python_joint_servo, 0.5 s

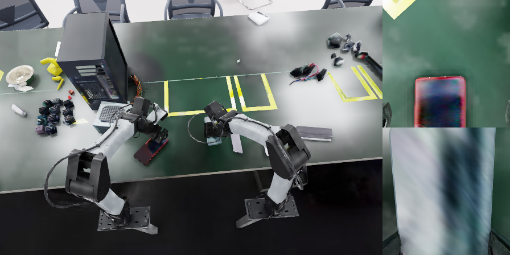R joints 33 104 70 -36 5 32, 347 -102 69, 34 11 -93, 2 -99 -11, 69. L joints -18 94 67 -38 12 21, 354 160 112, 32 -32 -89, -66 -75 3, 97. Camera -127 23 946, 50 -2 -86, -7 -100 -2
right.servo_j([0.579, 1.815, 1.223, -0.627, 0.089, 0.562])
right.gripper.move(0.069)
left.servo_j([-0.312, 1.648, 1.169, -0.670, 0.203, 0.365])
left.gripper.move(0.097)

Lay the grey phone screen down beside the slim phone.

right.servo_j([0.577, 1.952, 1.235, -0.639, 0.139, 0.572])
right.gripper.move(0.028)
left.servo_j([-0.273, 1.650, 1.024, -0.587, 0.112, 0.461])
left.gripper.move(0.098)
